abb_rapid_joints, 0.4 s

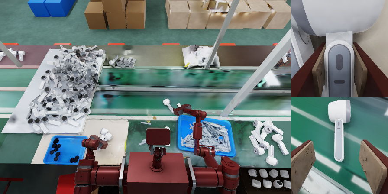R joints 161 -91 -82 -65 19 77 -35, 632 -224 99, 59 35 -72, 50 -86 -1, 46. L joints 55 87 -91 -118 -16 109 25, 325 427 33, 35 -22 -91, -53 -84 0, 21. Camera -115 45 1363, 57 2 -82, 1 -100 -1
T_ROB_R: MoveAbsJ [160.7,-90.9,-82.2,-65.1,18.9,76.8,-35.3], vmax, fine, tool0;
T_ROB_R: g_MoveTo 45.9;
T_ROB_L: MoveAbsJ [54.8,87.2,-91.0,-118.2,-16.5,109.2,25.0], vmax, fine, tool0;
T_ROB_L: g_MoveTo 21.1;

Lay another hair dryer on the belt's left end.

T_ROB_R: MoveAbsJ [160.6,-91.0,-81.9,-67.3,18.5,78.7,-34.2], vmax, fine, tool0;
T_ROB_R: g_MoveTo 46.0;
T_ROB_L: g_MoveTo 0.0;
